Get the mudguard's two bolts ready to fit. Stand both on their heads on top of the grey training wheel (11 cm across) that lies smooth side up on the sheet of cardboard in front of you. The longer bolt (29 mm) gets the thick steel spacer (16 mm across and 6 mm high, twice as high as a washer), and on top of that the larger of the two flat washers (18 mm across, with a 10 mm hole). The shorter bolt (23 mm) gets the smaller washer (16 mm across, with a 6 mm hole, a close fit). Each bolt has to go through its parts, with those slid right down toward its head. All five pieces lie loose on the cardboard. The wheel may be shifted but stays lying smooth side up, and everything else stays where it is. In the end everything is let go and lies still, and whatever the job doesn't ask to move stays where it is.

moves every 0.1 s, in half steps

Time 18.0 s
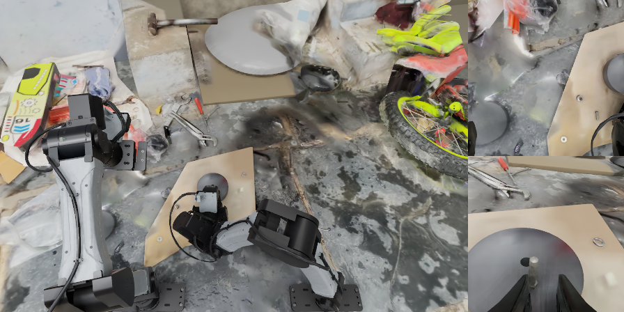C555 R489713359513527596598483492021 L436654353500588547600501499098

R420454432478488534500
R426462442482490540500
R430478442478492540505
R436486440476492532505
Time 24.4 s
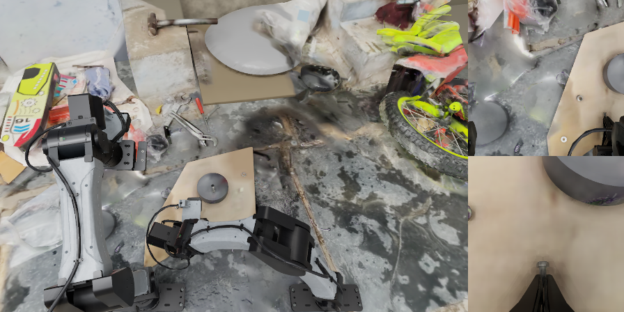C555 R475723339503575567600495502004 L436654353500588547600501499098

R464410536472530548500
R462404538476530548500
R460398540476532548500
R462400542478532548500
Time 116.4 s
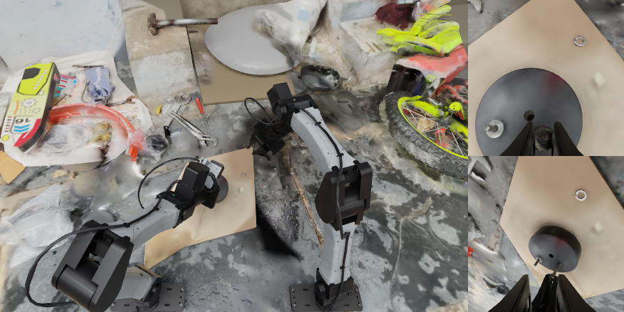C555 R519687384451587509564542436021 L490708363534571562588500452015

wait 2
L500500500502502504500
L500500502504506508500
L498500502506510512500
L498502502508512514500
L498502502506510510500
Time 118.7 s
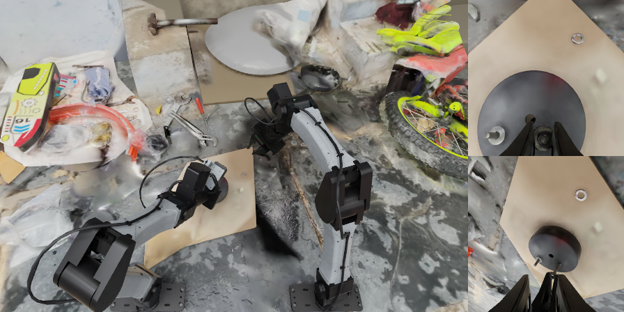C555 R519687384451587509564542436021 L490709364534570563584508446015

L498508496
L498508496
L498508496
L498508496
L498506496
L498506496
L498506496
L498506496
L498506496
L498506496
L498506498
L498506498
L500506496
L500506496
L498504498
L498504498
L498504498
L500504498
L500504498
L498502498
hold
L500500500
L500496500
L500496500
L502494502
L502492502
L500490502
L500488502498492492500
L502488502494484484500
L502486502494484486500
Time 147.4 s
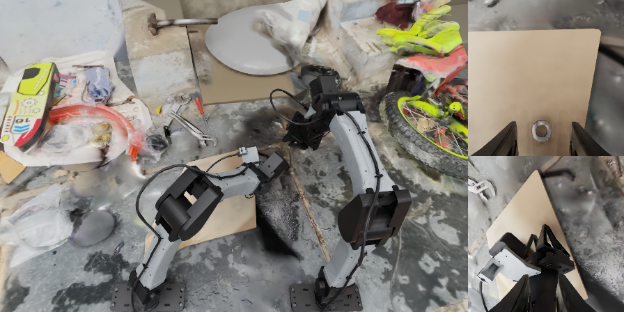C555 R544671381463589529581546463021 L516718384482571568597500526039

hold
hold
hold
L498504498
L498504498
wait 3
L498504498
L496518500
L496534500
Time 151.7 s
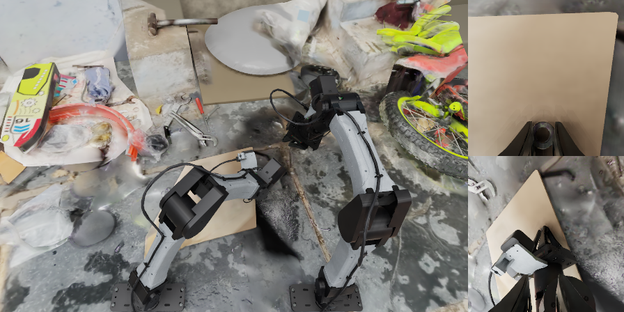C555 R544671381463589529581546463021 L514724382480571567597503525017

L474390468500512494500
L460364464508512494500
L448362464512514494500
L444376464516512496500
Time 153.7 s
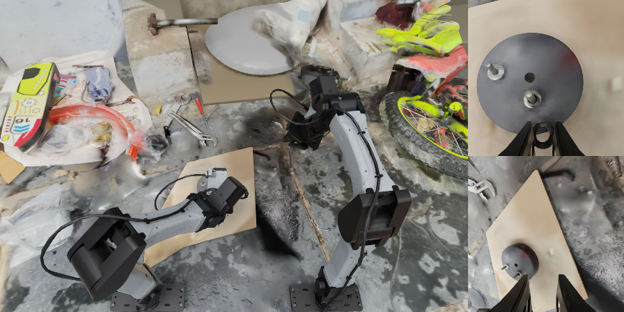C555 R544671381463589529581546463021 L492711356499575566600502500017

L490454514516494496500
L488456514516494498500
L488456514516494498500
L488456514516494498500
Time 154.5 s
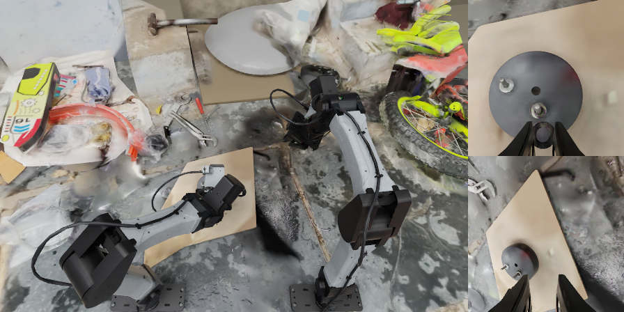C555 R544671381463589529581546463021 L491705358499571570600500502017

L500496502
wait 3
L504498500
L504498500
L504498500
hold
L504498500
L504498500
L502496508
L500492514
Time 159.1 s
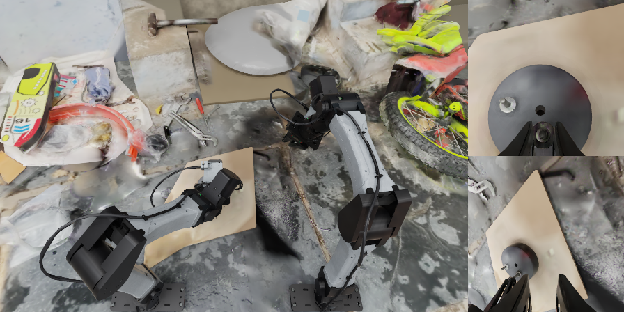C555 R544671381463589529581546463021 L489708363498571571600500503017

hold
hold
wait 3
L500502500
hold
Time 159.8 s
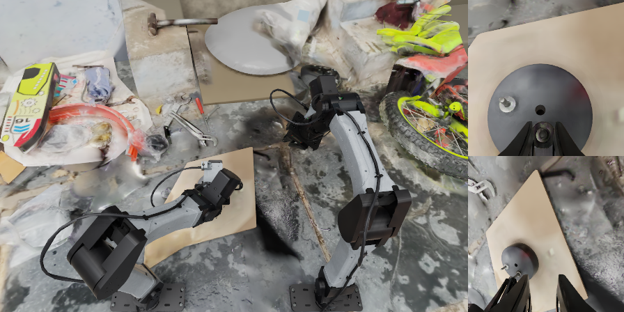C555 R544671381463589529581546463021 L489708363498571571600500503017

L500504498
hold
L502504500
hold
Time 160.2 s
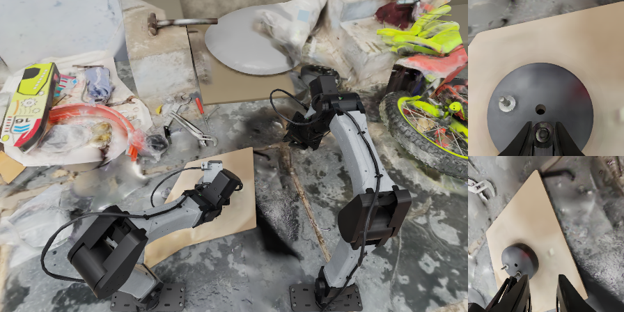C555 R544671381463589529581545463021 L489709363498571571600500503017

L500504500
hold
L500504498
hold
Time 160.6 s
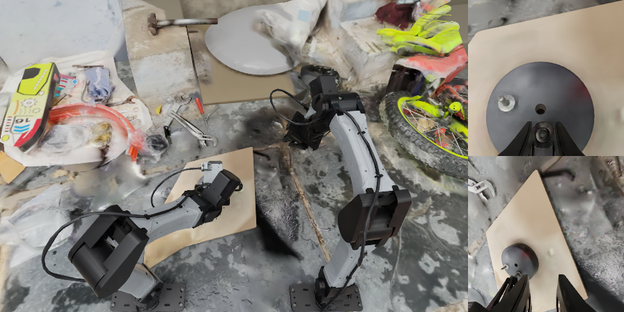C555 R544671381463589529581545463021 L489709363498571571600500503017

L500504500
hold
L502504500
hold
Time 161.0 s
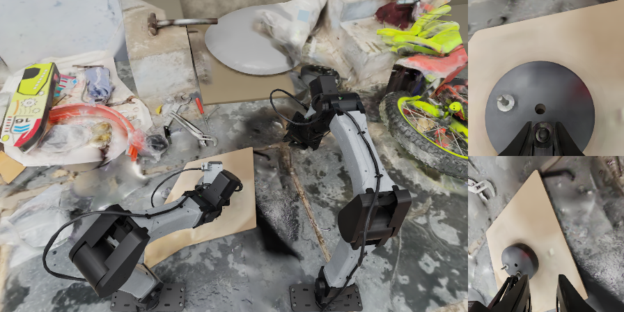C555 R544671381463589529581545463021 L489710363498571571600500503017

hold
hold
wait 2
L500504498
L500510498
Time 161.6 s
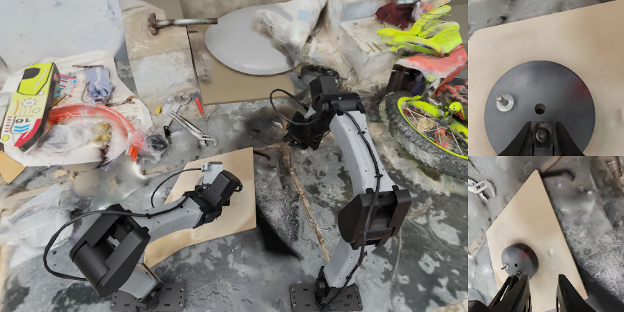C555 R544671381463589529581545463021 L489710363498571571600500503017

L500514498
L500516498
L500516500
L498514500
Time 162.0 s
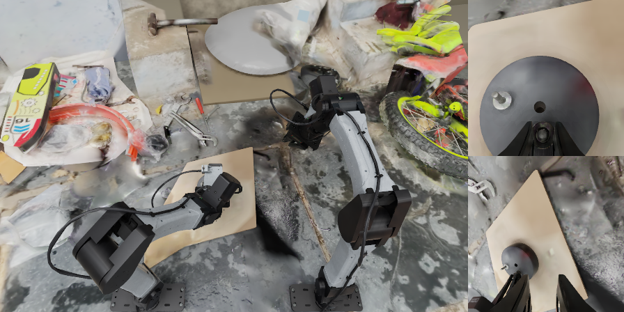C555 R544671381463589529581545463021 L489713363498571571600500503017

L498510500
L498504500
hold
hold
hold
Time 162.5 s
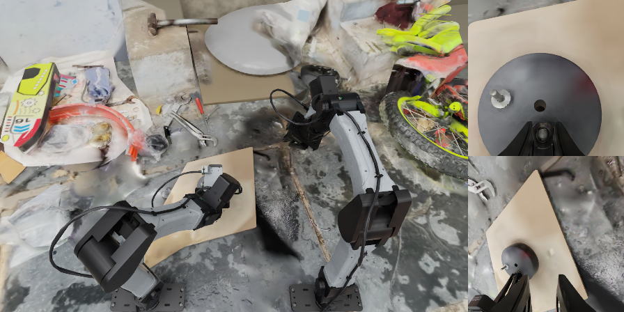C555 R544671381463589529581545463021 L489714363498571571600500503017

L500500500500500500514
hold
L500500500500500500495
L500500500500500500492
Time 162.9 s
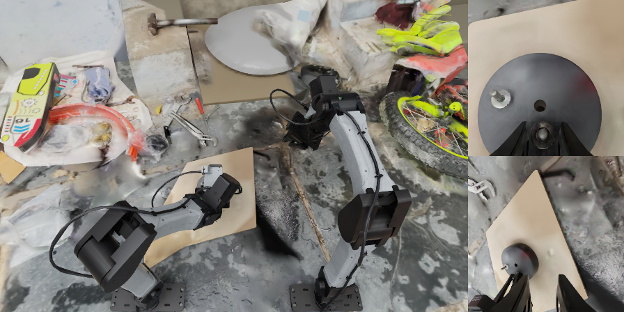C555 R544671381463589529581545463021 L489714363498571571600500503022

L500500500500500500494
hold
hold
hold
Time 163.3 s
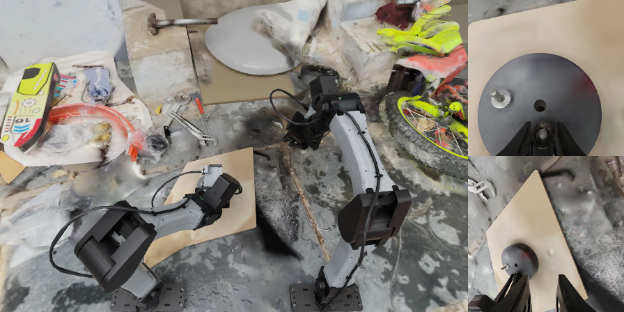C555 R544671381463589529581545463021 L489714363498571571600500503018

hold
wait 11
L500500500500500500511
L500500500500500500511
L502500500500500500506
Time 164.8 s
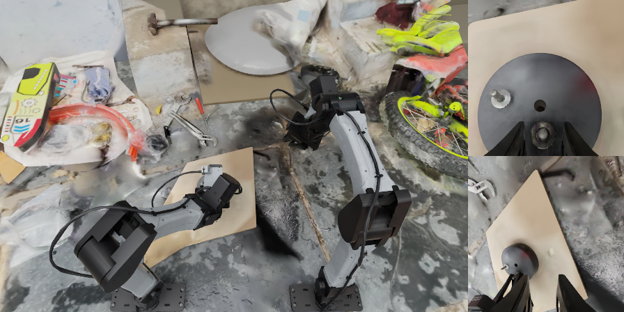C555 R544671381463589529581545463021 L489714363498571571600500503028

hold
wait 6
L500482500
L500466500
L502436498502500498506
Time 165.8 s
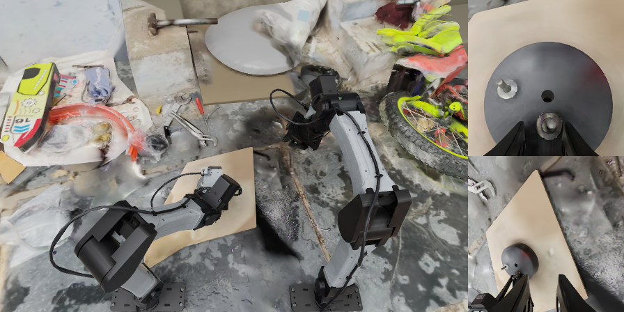C555 R544671381463589529581545463021 L487715361495574567600504502030

L510400502508500492506
L516384484512500490512
L518386460512500490510
L518416454512500490505
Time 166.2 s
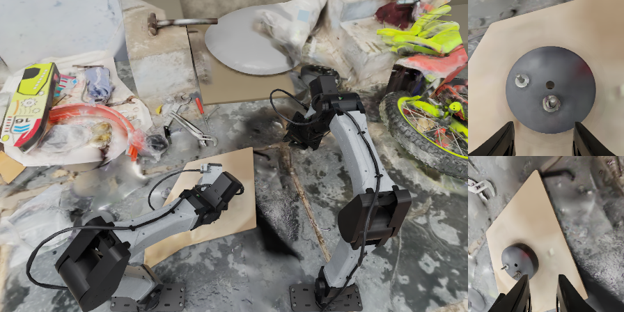C555 R544671381463589529581545463021 L488703355496574567600505501043

L514438466512496488500
L510456474510494490500
L506464478508496492500
L506464486508496492500
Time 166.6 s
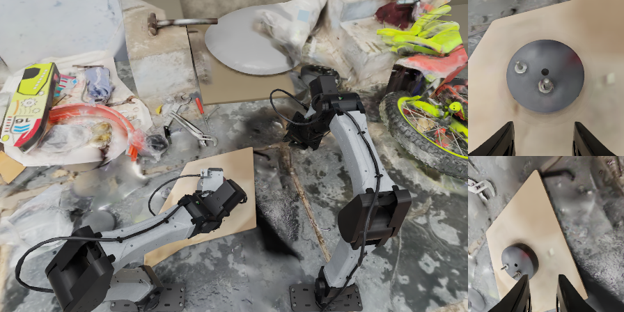C555 R544671381463589529581545463021 L489699350497573568600503501043

L504468488508496492500
L504472486506498494500
L506472486506498494500
L504472484506498494500
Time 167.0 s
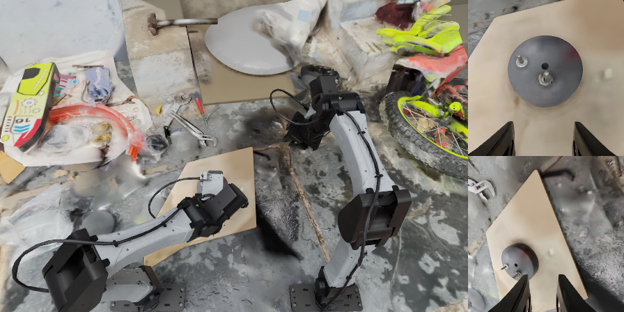C555 R544671381463589529581545463021 L489698347496573569600503502043

L504472486506498494500
L504472492506498492500
L504474498506498494500
L502478500506498494500
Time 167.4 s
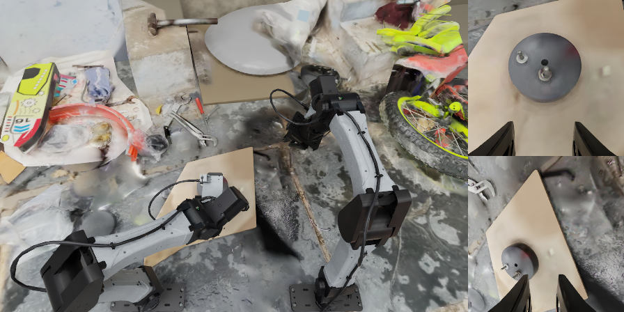C555 R544671381463589529581545463021 L489698346497572569600502502043

L502478500506500496500
L504478502506500496500
L504478500506500496500
L502482502
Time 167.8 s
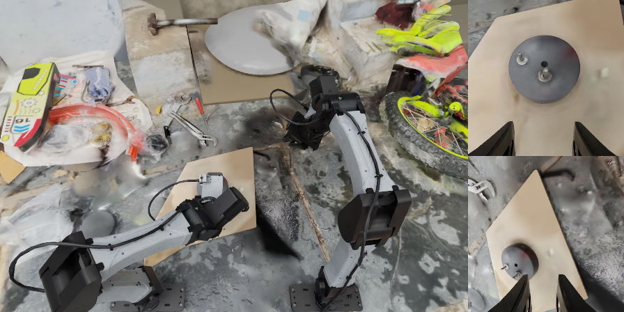C555 R544671381463589529581545463021 L489696345497571570600502502043

L502486502
L504490502
L504494502
L502496500
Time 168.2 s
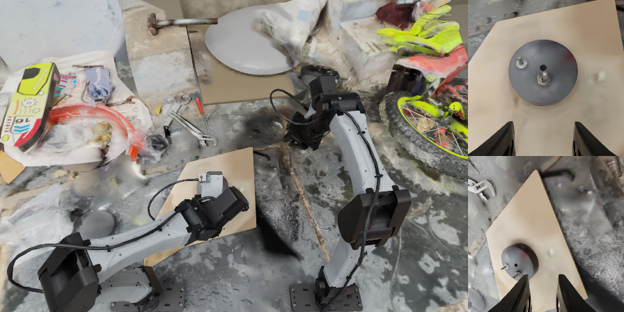C555 R544671381463589529581545463021 L490695346498571571600501503043

hold
hold
hold
hold
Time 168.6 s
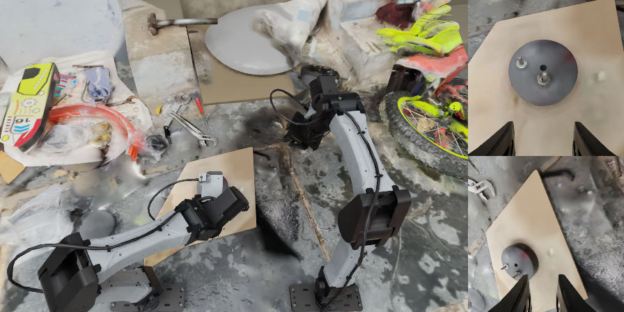C555 R544671381463589529581545463021 L490695346498571571600501503043

hold
hold
hold
hold
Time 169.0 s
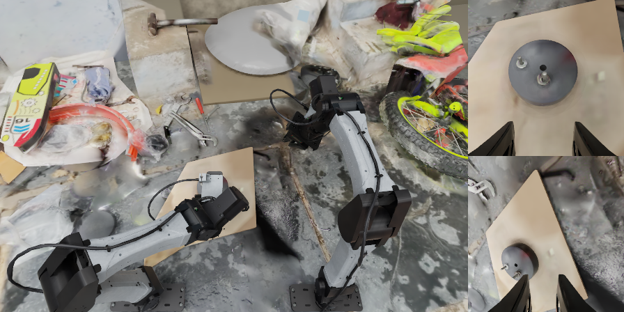C555 R544671381463589529581545463021 L490695346498571571600501503043

hold
hold
hold
hold
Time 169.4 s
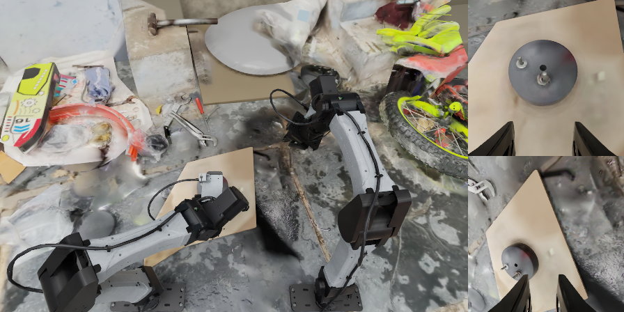C555 R544671381463589529581545463021 L490695346498571571600501503043

done
